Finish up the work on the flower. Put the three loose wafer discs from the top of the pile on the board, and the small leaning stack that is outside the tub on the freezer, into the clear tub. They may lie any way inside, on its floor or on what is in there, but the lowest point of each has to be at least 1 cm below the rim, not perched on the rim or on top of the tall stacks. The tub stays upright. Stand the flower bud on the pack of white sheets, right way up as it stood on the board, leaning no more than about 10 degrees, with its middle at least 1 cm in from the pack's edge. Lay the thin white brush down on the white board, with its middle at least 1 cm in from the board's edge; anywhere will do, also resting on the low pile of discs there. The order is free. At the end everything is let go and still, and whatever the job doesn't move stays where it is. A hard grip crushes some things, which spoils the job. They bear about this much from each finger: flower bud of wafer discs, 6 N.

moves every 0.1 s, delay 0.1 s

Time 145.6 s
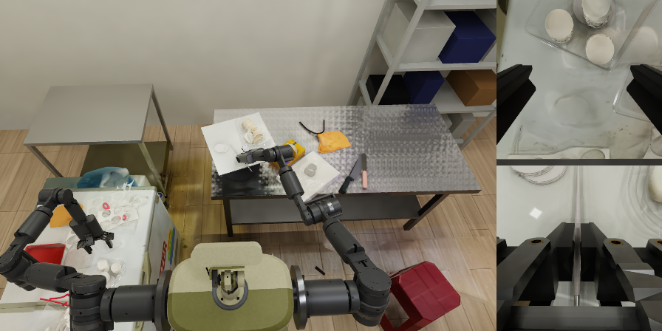C555 R493805477464576554583500555007e559749369 L338833365508596474404500471076e317736321

R500500500500500500514
hold
hold
hold
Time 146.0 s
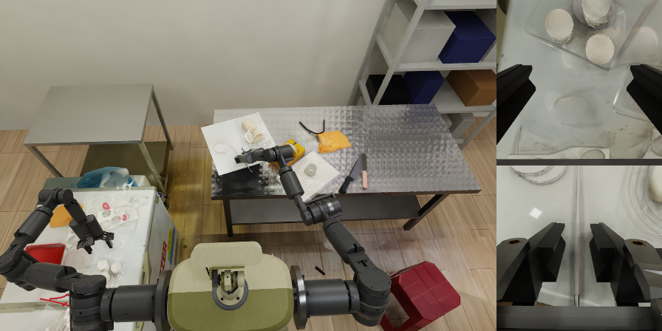C555 R492805477464576554583500555023e559749369 L338833365508596474404500471076e317736321

hold
R501495499500500500517
R502490497500500500517
R508484492500500500540
R513479487500500500540
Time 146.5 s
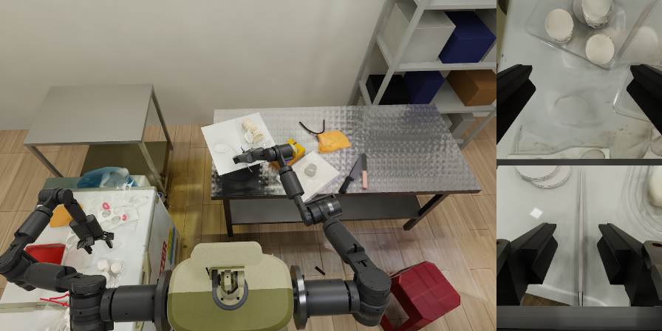C555 R493802476464576554583499555043e560751369 L338833365508596474404500471076e317736321

R525484479500500500529
R535490472500500500511e538533494
R539495468e542532492
R542497468
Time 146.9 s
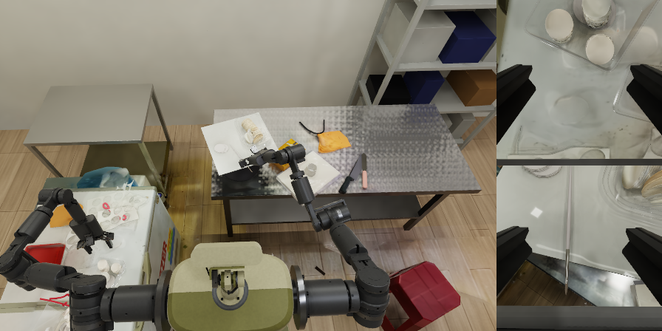C555 R505795466464576555583500555077e571761367 L338833365508596474404500471076e317736321

R541500468
R542500469
R531499477
R521500484
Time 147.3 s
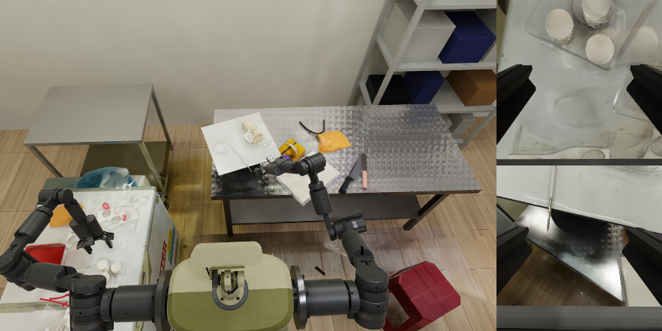C555 R522794454464576555583499555077e586771363 L338833365508596474404500471076e317736321

R511501492
R502500498
hold
hold
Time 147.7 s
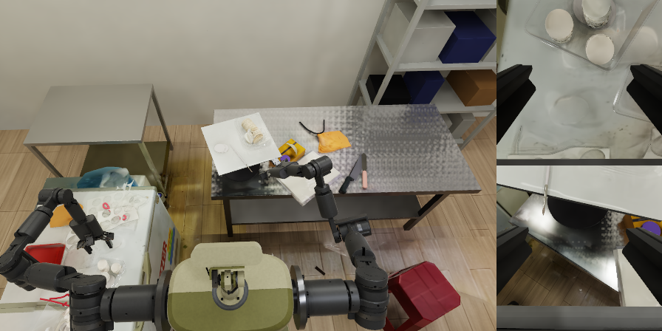C555 R526794451464576554583499555077e590773362 L338833365508596474404500471076e317736321

hold
hold
hold
hold
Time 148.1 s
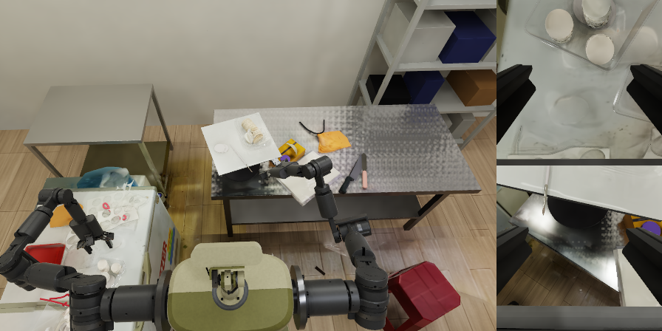C555 R526794451464576554583500555077e590773362 L338833365508596474404500471076e317736321

hold
hold
hold
hold
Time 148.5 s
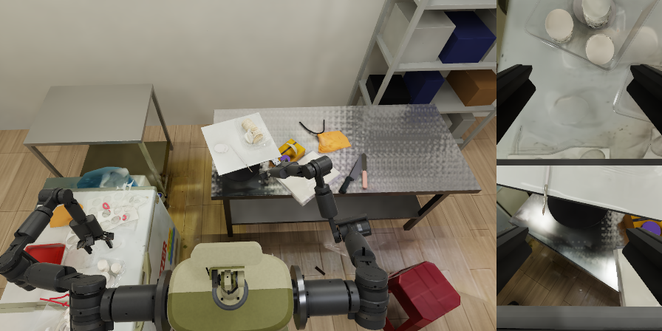C555 R526794451464576554583500555077e590773362 L338833365508596474404500471076e317736321

hold
hold
hold
hold
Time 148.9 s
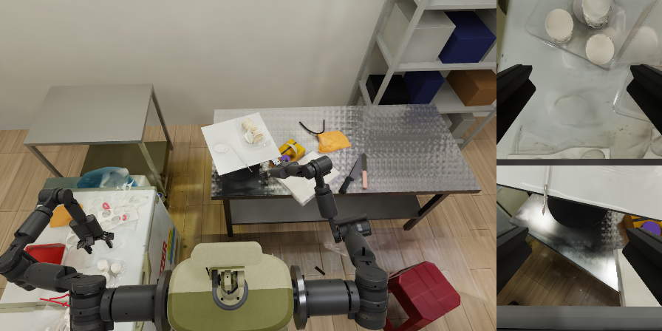C555 R526794451464576554583500555077e590773362 L338833365508596474404500471076e317736321

done
